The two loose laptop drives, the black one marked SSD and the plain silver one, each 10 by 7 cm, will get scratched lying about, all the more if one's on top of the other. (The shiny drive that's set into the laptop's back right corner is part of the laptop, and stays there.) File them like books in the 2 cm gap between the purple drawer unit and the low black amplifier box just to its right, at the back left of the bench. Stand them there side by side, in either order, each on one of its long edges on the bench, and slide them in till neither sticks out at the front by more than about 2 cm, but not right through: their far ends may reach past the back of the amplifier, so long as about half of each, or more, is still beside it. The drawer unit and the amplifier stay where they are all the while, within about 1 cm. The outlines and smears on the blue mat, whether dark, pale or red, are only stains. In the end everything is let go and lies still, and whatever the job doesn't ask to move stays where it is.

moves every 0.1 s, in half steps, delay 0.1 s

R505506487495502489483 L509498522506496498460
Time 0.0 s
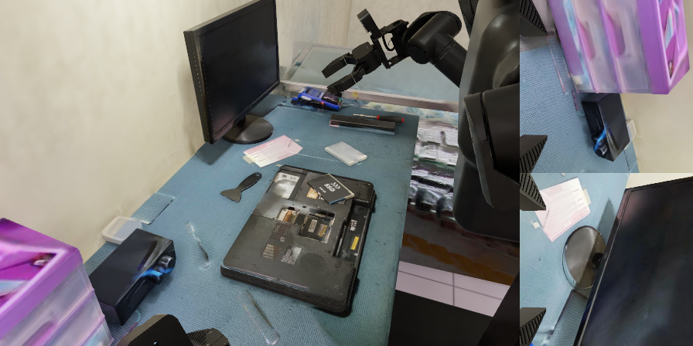C535 R545613526419558502500497600108e652596463 L462620316442559556570501572108e580603291

R513514475489504479483 L519496546509494496460
R518516456488508466486 L530490578515492494460
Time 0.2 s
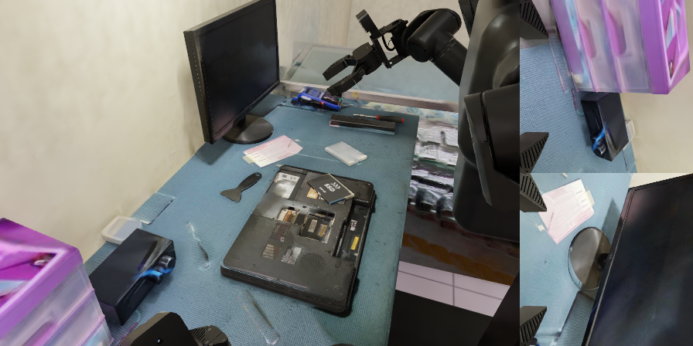C535 R547615524424564501502501600097e652595466 L464620320441558556567498574087e581604294

R526524444485514459493 L536488598520488492460
R523522436491516467500 L540484607523488493465
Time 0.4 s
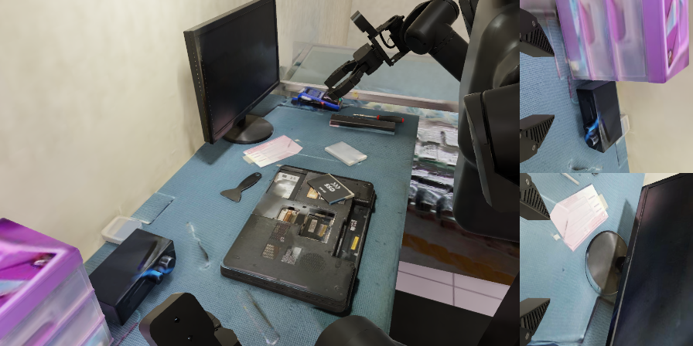C535 R551619519435576500509507599091e651593471 L468619329440557557563490577061e584607300

R508508462497514477500 L525488565514494496476e522508528
R512510456495520472500e521398608 L525488565512494497488e522504526
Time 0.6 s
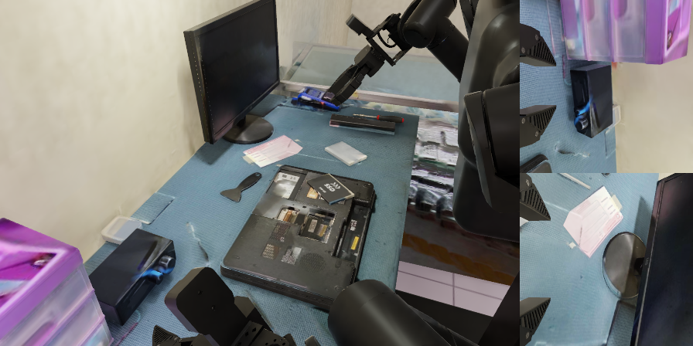C535 R551621513440580501513508599091e651591475 L471617338439553559561484578040e587608305

R532516456495540463500e540364618 L535494579516488491500
R548518428493556457500e547346613 L545486607522490491500
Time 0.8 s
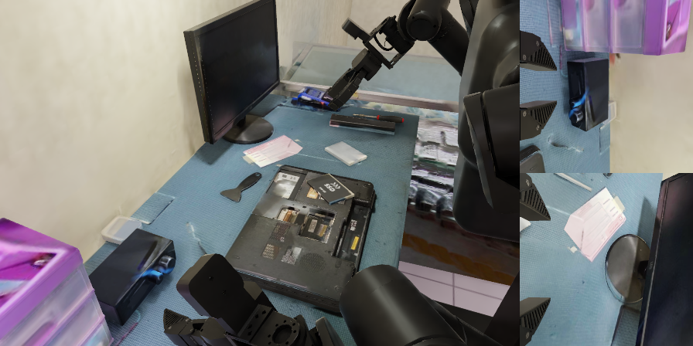C535 R550624513443582504516506599091e652588479 L474618345438553558556478580037e590609310

R564512410492574456500e550354594 L540484607521488493500
R587516401488594451500e546368578 L542484606523488493500
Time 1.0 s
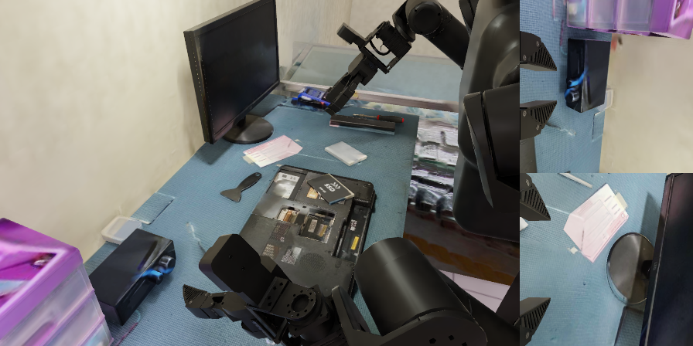C535 R547624510443581508519503598091e654583482 L478616356436549559552470580037e594609315

R610530396481612449500e541394557 L546494596520488490500
R637552393474628444500e529424538 L546496596520486490500e556468474
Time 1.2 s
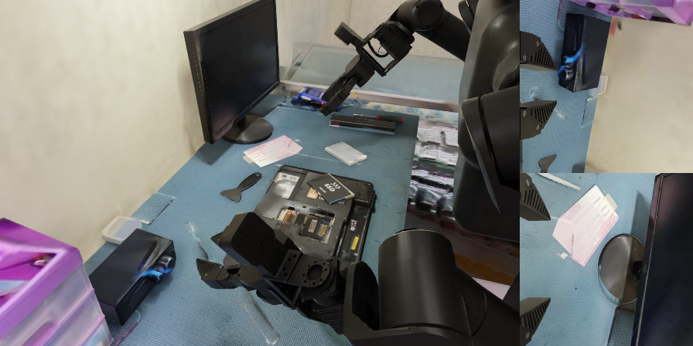C535 R544622507441580514525502597091e656579485 L481615364435547559548464580037e598607314

R657566398470626443500e521446524 L542496586518490490500
R667578402467618442500e514466514 L540500576516494491500
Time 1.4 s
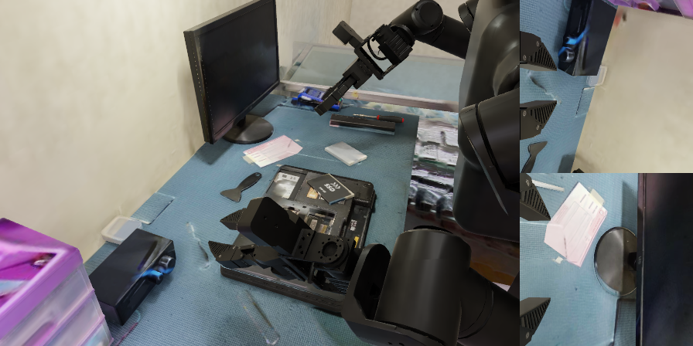C535 R543621504444580523544504590091e658576487 L485614373433545559542458580037e604605312

R656576411470592448500e509476511 L528496556511496495500e520486490
R618560425476560462500e504482509 L523498540508500494500e510490483
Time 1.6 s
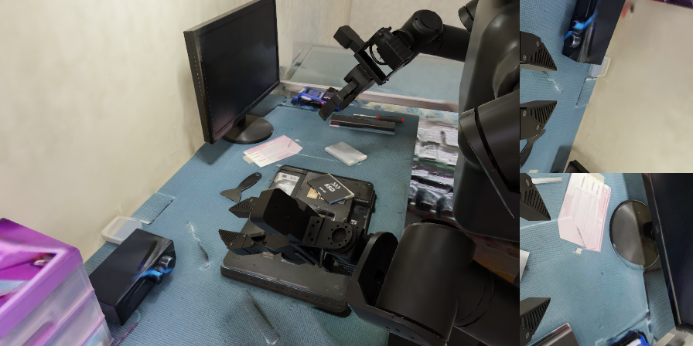C535 R558627497470590532577502564091e659573488 L489613381432543559538452579037e607603312

R548528454489520485500 L510500520
R510506487 L503502507
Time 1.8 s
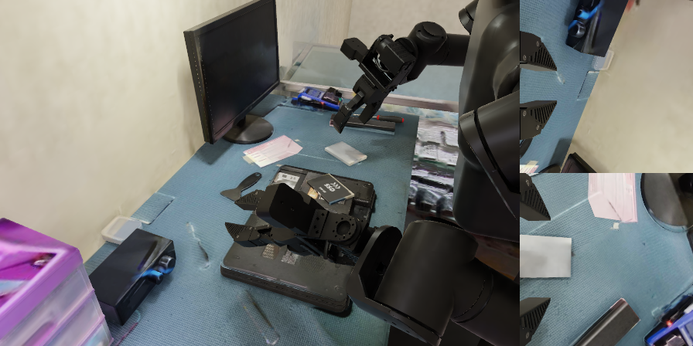C535 R564631492479593530582500557091e659572489 L490613383433543560538450578037e608602311

hold
hold
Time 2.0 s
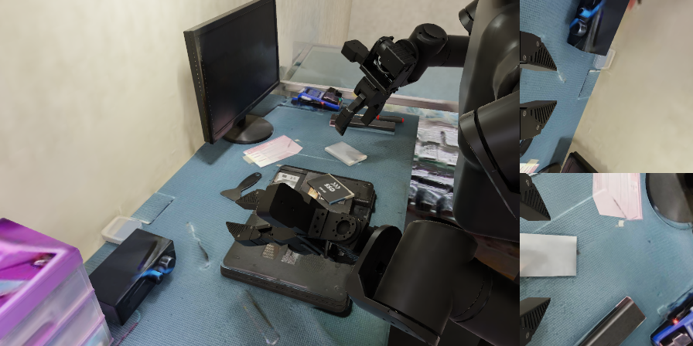C535 R564631491479593530582500557091e659571489 L490614383433544560538450578037e608602311

hold
R500514494
R500528489
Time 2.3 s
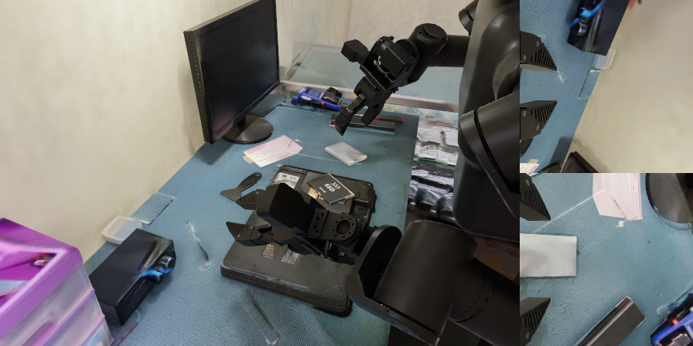C535 R564631491479593531582500557091e659572489 L490614383433544560538450578037e608602311

R498546490e494494511
R496558495e489492515
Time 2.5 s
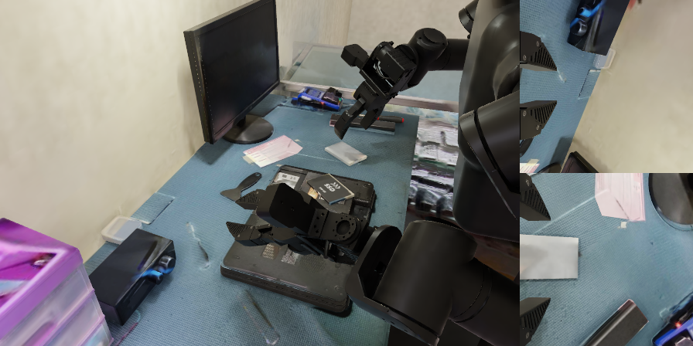C535 R563635490478593531582501557091e658572489 L490614383433544560538450578037e607602311

R498558505
R496554510499502498500
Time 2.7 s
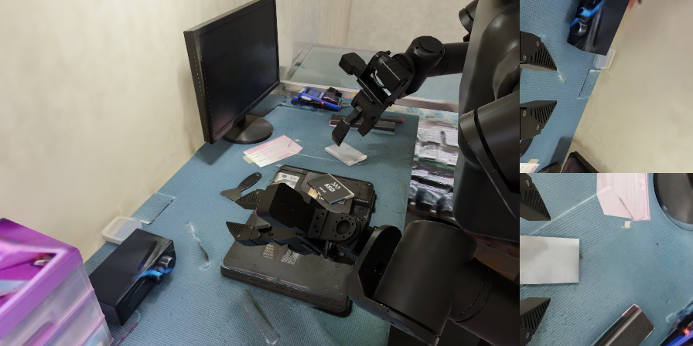C535 R563640490478593531582501557091e657571490 L490614383433544560538450578037e607602311

R493542514
R495536509e487500510
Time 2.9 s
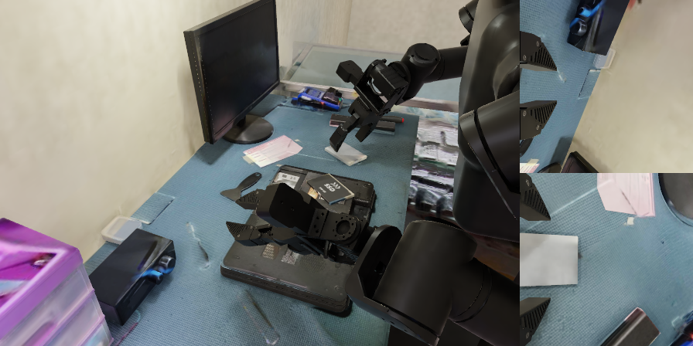C535 R562646492479593531582500557091e656572491 L490614383433544560538450578037e607602311

R496524506e488494514
R499516507
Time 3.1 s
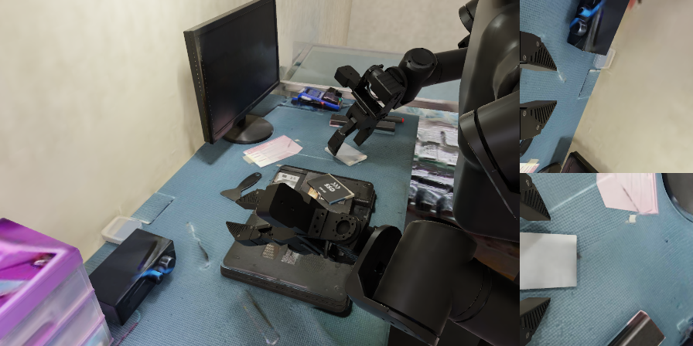C535 R561649492479593531583500556091e655572491 L490614383433544560538450578037e607602311

R500508504
R501504502
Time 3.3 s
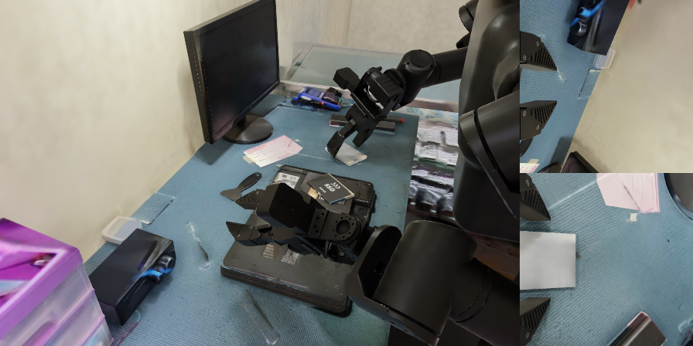C535 R561649493479593531583500556091e655572492 L490614383433544560538450578037e607602311

hold
hold
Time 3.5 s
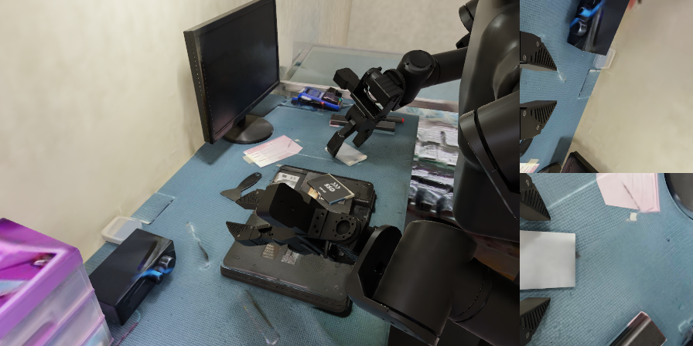C535 R561650493479593531583500556091e655572492 L490614383433544560538450578037e607602311

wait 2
R501502502500500500467
R500500500500500500467
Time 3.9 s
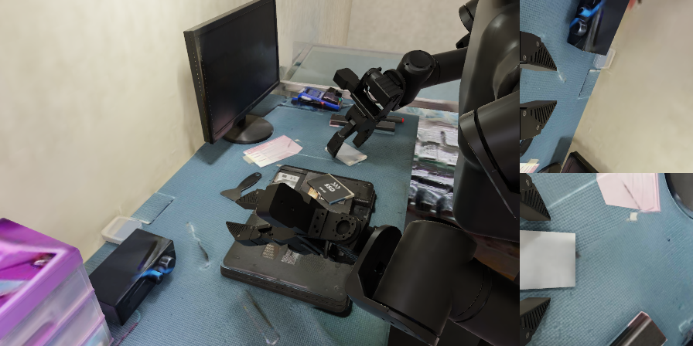C535 R561650493479593531583500556085e655572492 L490614383433544560538450578037e607602311

R500500500500500500474
R503502501499500498489
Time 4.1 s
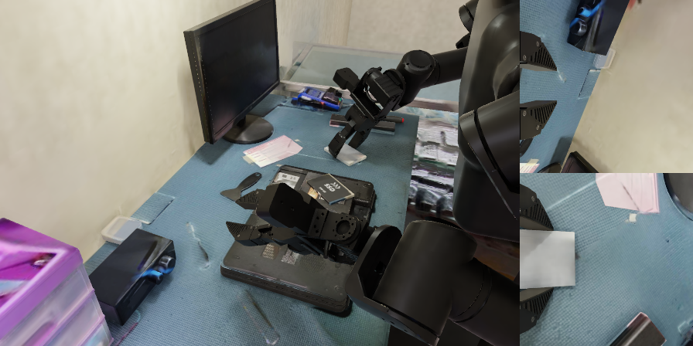C535 R561649493478593531583501556070e655572492 L490614383433544560538450578037e607602311

R503502501499500498489
R503502501500500500489
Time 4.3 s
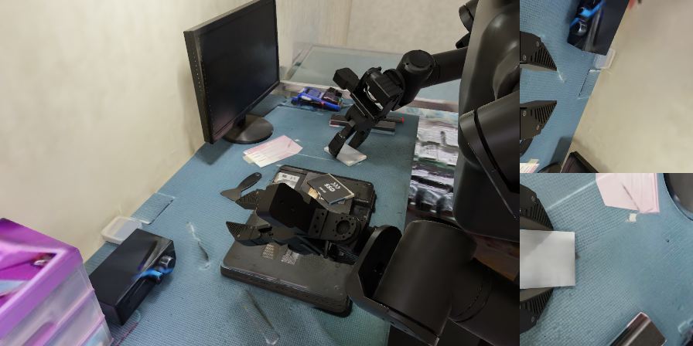C535 R561649493478593531583501556070e655572492 L490614383433544560538450578037e607602311

R495474493
R487448484496500502490
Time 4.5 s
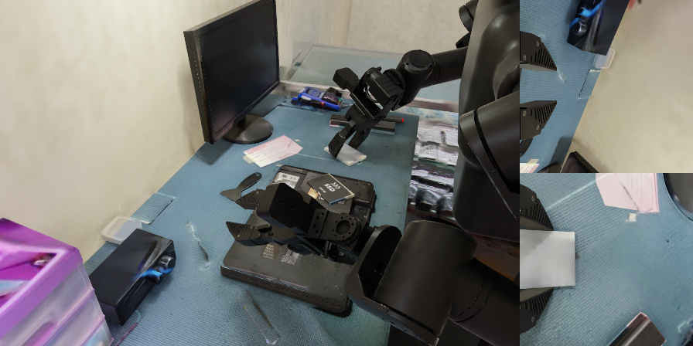C535 R562649493480593531583499556070e654572492 L490614383433544560538450578037e607602311

R453430459482488518490
R434428445470480532490
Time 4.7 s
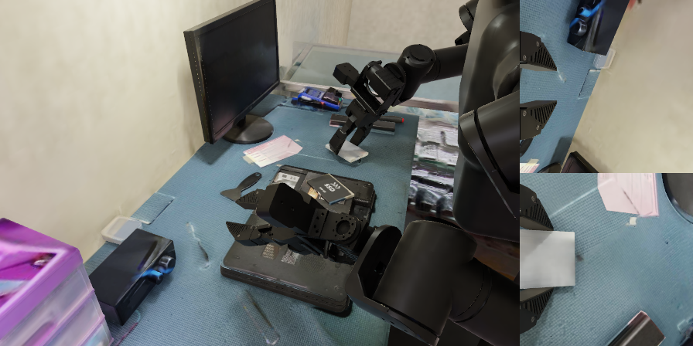C535 R557642488474594523581508559070e655570493 L490614383433544560538450578037e607602311

R427434433467480531490e508476508
R418442422469482530490e485494515
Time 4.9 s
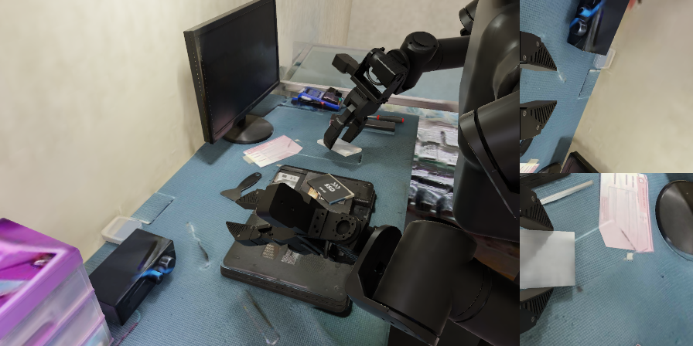C535 R550636481463592509575525562070e655568494 L490614383433544560538450578037e607602311

R407448413473482529490
R407454407474482526490
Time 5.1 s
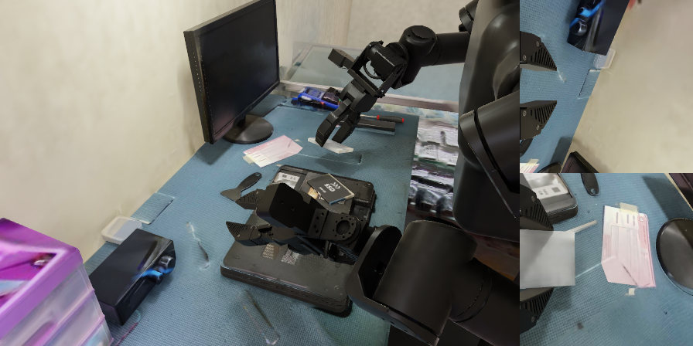C535 R541631472453588496567538563070e652569496 L490614383433544560538450578037e607602311

R404460404477484523490
R404466404478486520490
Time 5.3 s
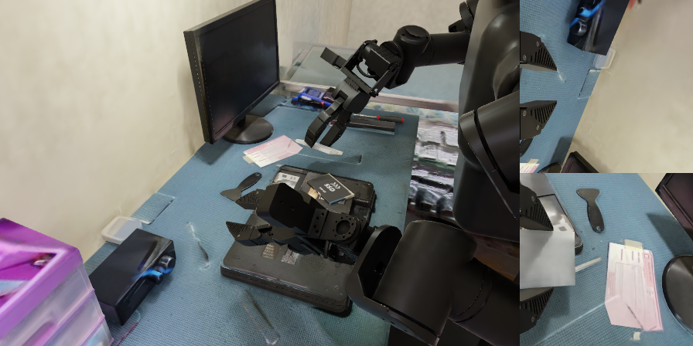C535 R531628462447584486561549563070e646571498 L490614383433544560538450578037e607602311

R400466401478486520490
R398466400480488519490
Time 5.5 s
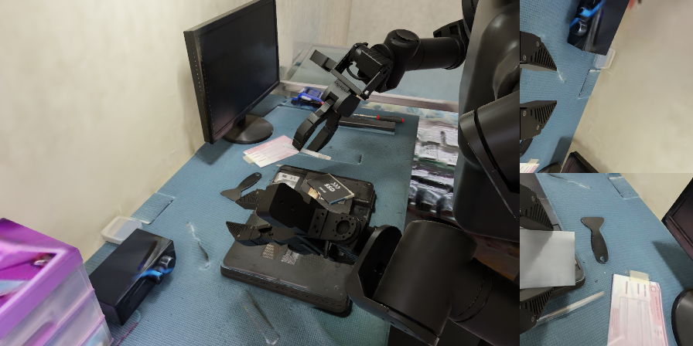C535 R522626452443579477555557561070e638577498 L490614383433544560538450578037e607602311

R397468398481488521490
R399468397481488521490
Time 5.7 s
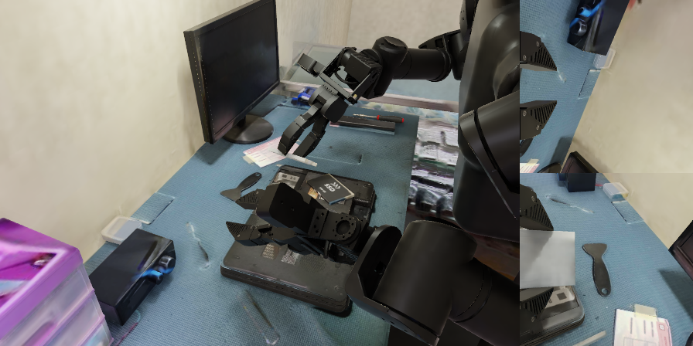C535 R515624445440575472550563560070e631583495 L490614383433544560538450578037e607602311

R401472398482488518490
R400472396483488516490
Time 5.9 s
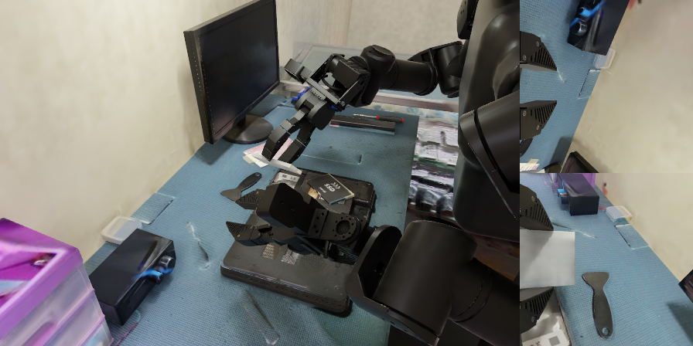C535 R502622432436567463542571557070e620592489 L490614383433544560538450578037e607602311

R400474396485490515490
R400472396483490516490
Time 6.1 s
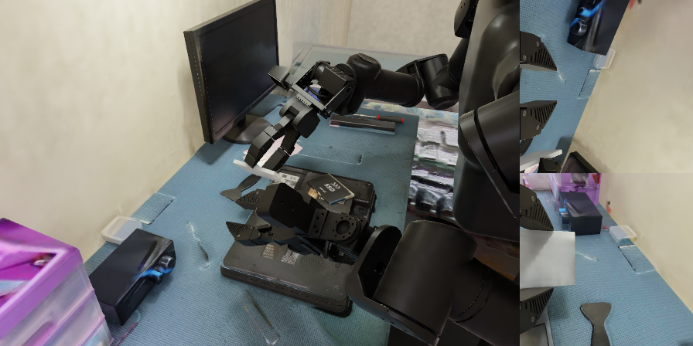C535 R492620422434562457536576554070e611597483 L490614383433544560538450578037e607602311

R403474397483490516490
R403478402486492514490e412520428
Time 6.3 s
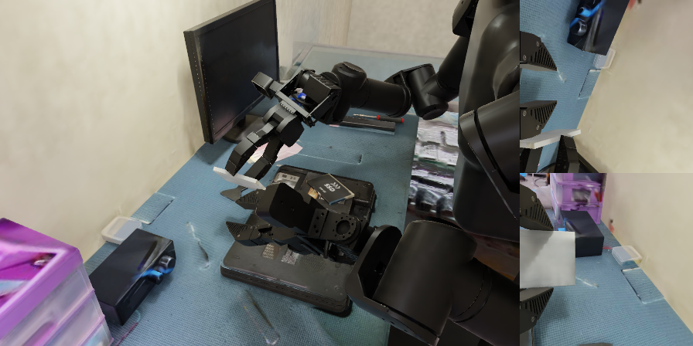C535 R485619414433557452532580551070e604600478 L490614383433544560538450578037e607602311

R418480413488492512490e424512436
R432480424489492509490
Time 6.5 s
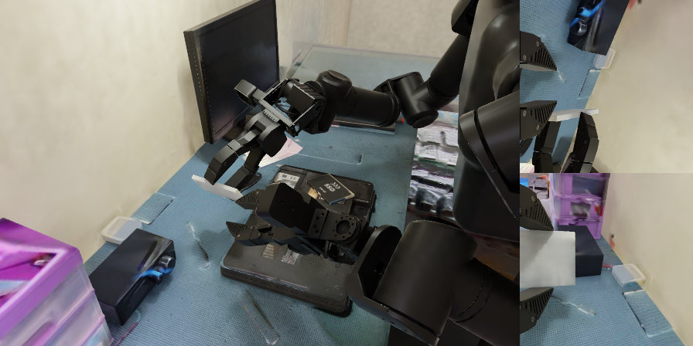C535 R474617402432551447526584547070e594601470 L490614383433544560538450578037e607602311

R450486452494496507490
R466486464496498506490
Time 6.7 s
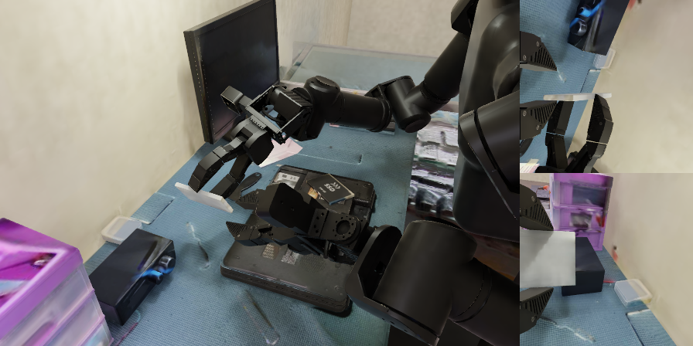C535 R468617397432548445523586546070e589602466 L490614383433544560538450578037e607602311

R483488481
R492488492e492494508
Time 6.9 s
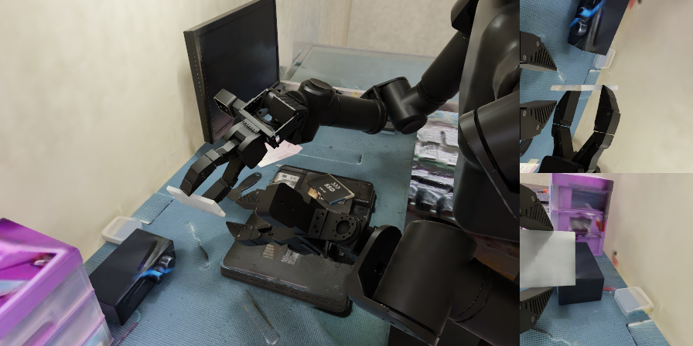C535 R467617395432547444523586546070e587601465 L490614383433544560538450578037e607602311

R497488497e494494511
R498492501
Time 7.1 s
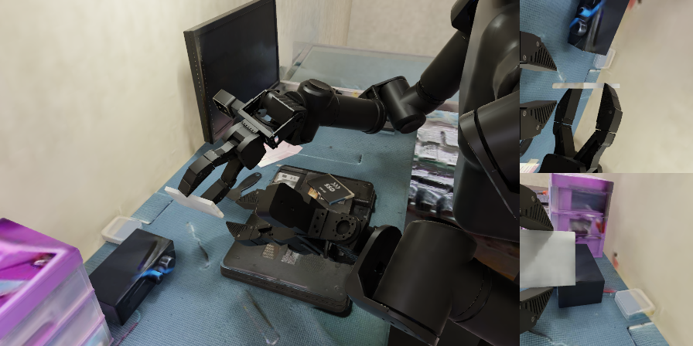C535 R466617395432547444523586545070e587601465 L490614383433544560538450578037e607602311

R499490498
R499488498
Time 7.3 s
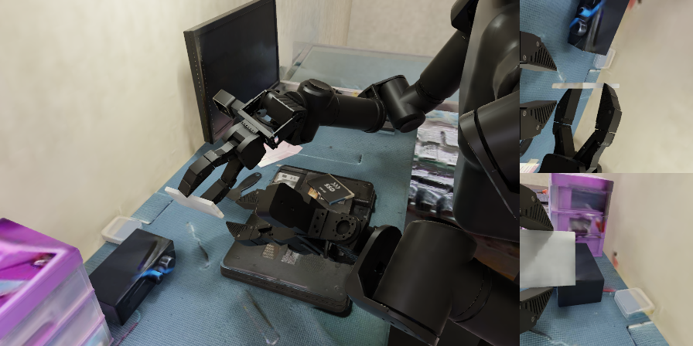C535 R466617395432547444523586545070e587601466 L490614383433544560538450578037e607602311

R497490499
R498494501
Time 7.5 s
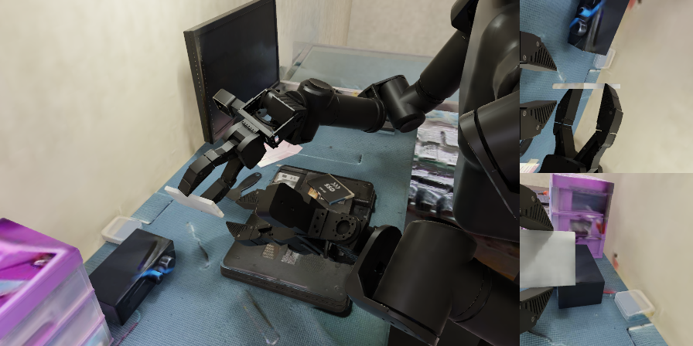C535 R466616395432547444522586545070e587601466 L490614383433544560538450578037e607602311

hold
hold
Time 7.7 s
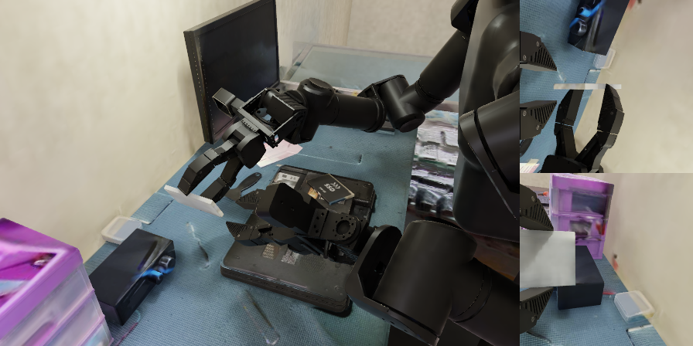C535 R466616395432547444522586545070e587601466 L490614383433544560538450578037e607602311

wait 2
L483500507
L466498516
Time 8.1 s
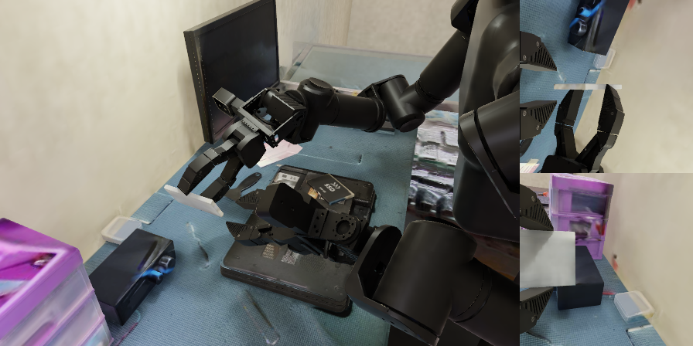C535 R466615395432547444522586545070e587601466 L489614383433544560538450578037e606603311

L454496524e434528488
L451496527502502504500e429524480
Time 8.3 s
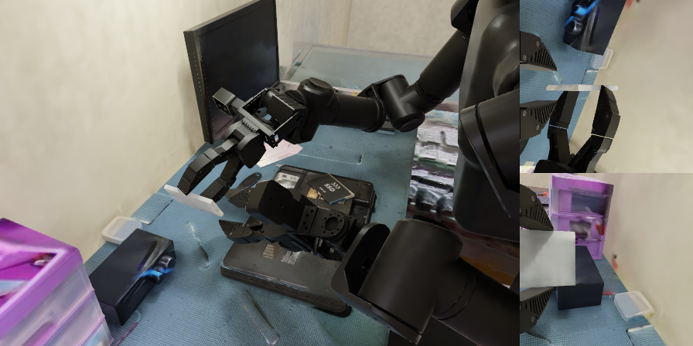C535 R466615395431547444522587545070e587601466 L485613385433544560537450578037e601606312

L463500520
L476498514
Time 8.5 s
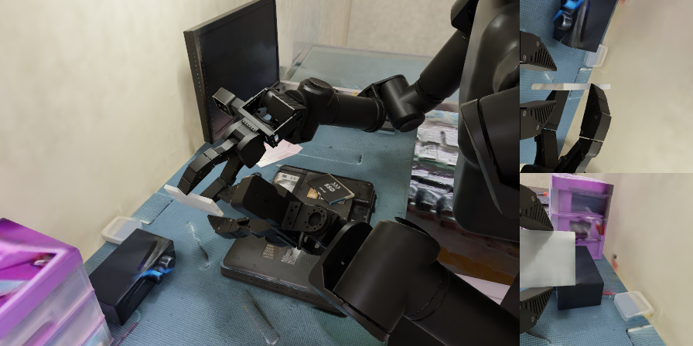C535 R466615395431547444522587545070e587601466 L481613388433543561538450578037e595608310

L488498507e476502484
Le486498478
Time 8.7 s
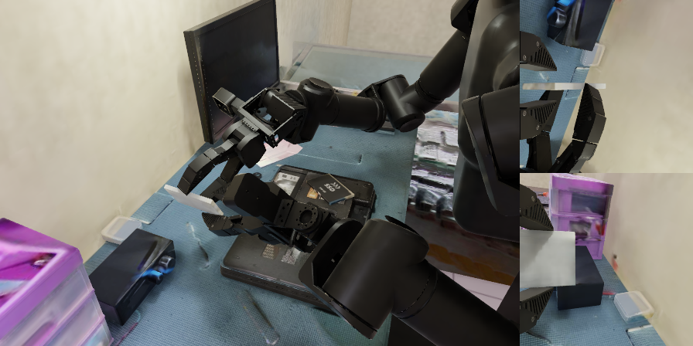C535 R466615395431547444522587545070e587601466 L478613389433542561539450577037e591609310

L502504499
L504504500
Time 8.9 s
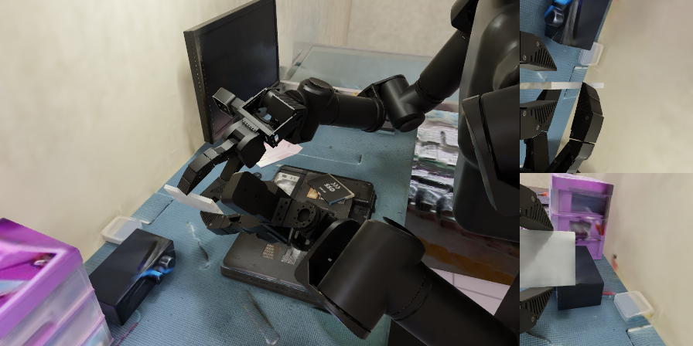C535 R466615395431547444522587545070e587601466 L478613389433542561539450578037e591609308

hold
hold
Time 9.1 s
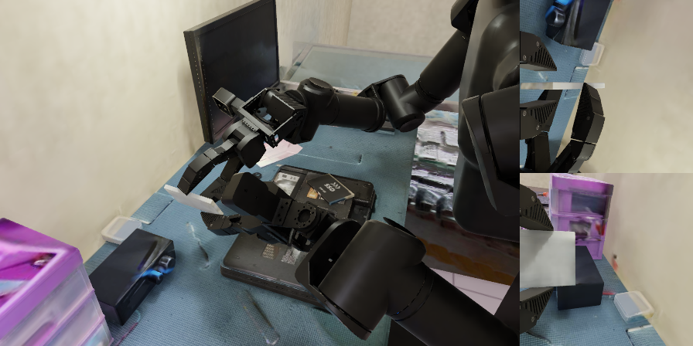C535 R466615395431547444522587545070e587601466 L478613389433542561539450578037e591608308

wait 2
L500500500500500500464
L500500500500500500464
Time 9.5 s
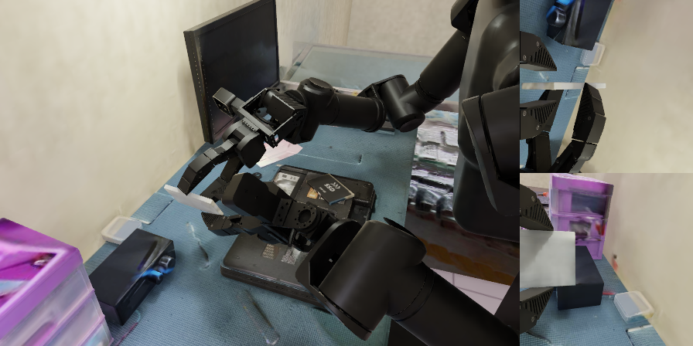C535 R466615395431547444522587545070e587601466 L478613389433542561539450577026e591608308

L500500500500500500475
L500500500500500500493
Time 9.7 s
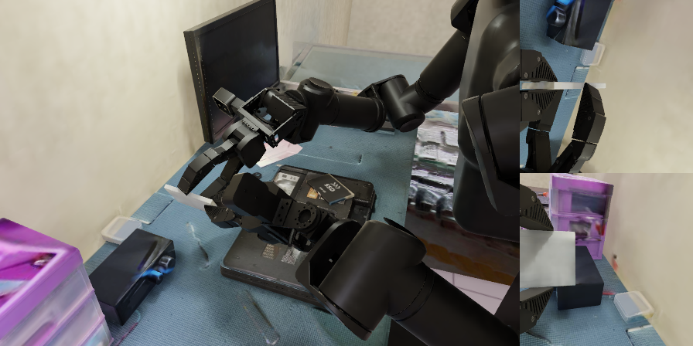C535 R466615395431546444522587545070e587601466 L478613389433542561539450577009e591608308

L500500500500500500493
L500500500500500500493
R500502500500500500522
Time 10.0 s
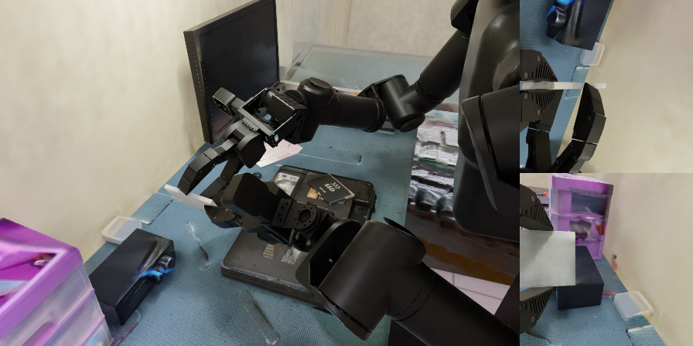C535 R466615395431546444522587545070e587601466 L478613389433542561539450577009e591608308

R500502500500500500522
R500502500500500500517
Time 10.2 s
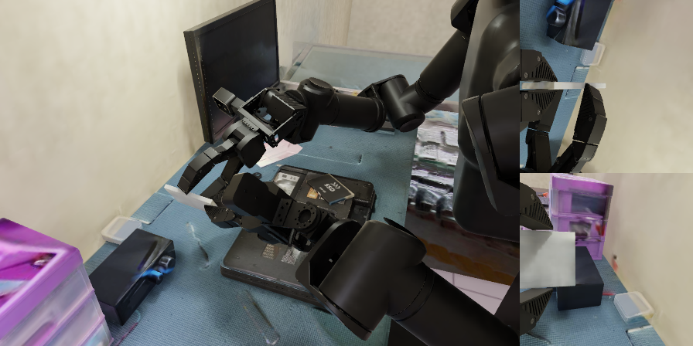C535 R466615395431546444522587545083e587601466 L478613389433542561539450577009e591608308

R500502500500500500507
hold
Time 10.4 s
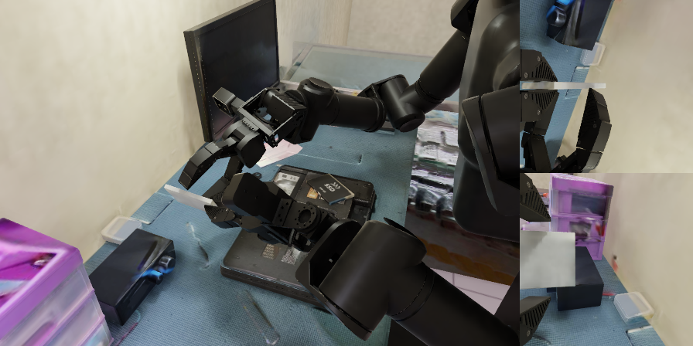C535 R466615395431546444521587545090e587601466 L478613389433542561539450577009e591608308

hold
hold
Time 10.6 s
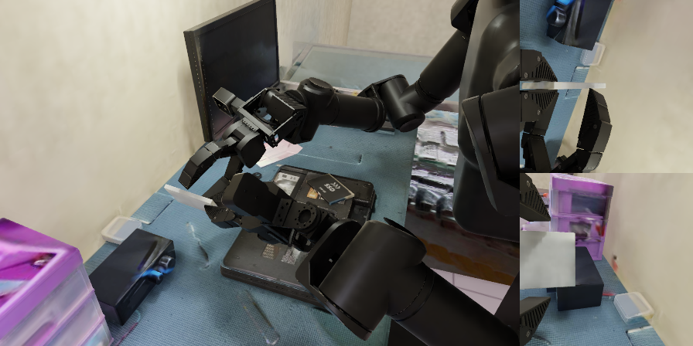C535 R466615395431546444521587545090e587601466 L478613389433542561539450577009e591608308

hold
R522492517501500497500 L502506480
R544482534502502495500 L505514459
R570480549514512481500 L500520428489496505493e516462424
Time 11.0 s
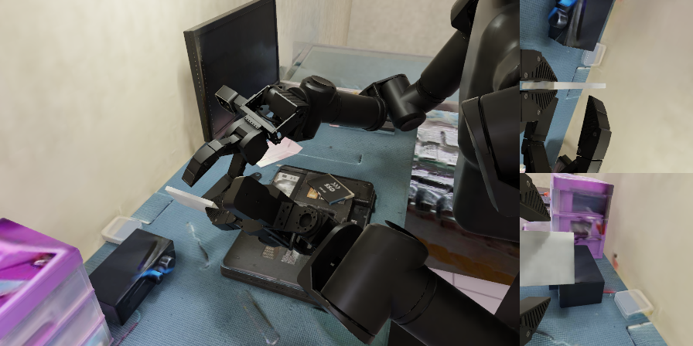C535 R470613399432548445524586546090e589601468 L479614385433542561539450577009e593606304

R588486554527520465500 L501522409480496508493e517448406
R600484547526520463500 L501522404475498508493
